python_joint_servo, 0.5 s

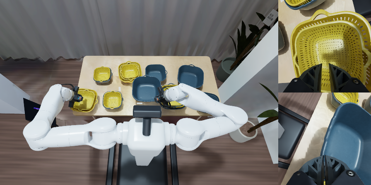R joints -32 -19 23 -137 8 34 57, 303 -86 183, 20 44 -88, 88 32 36, 1. L joints 47 12 -22 -98 -2 -20 -47, 333 474 121, 29 -17 -94, -91 25 -32, 12. Camera -193 31 1240, 46 0 -89, 1 -100 0
right.servo_j([-0.557, -0.331, 0.401, -2.398, 0.144, 0.594, 1.003])
right.gripper.move(0.001)
left.servo_j([0.815, 0.202, -0.386, -1.716, -0.034, -0.345, -0.813])
left.gripper.move(0.012)

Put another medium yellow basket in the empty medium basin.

right.servo_j([-0.623, -0.457, 0.298, -2.405, 0.029, 0.681, 0.929])
right.gripper.move(0.000)
left.servo_j([0.933, 0.309, -0.395, -1.717, 0.051, -0.488, -0.675])
left.gripper.move(0.011)
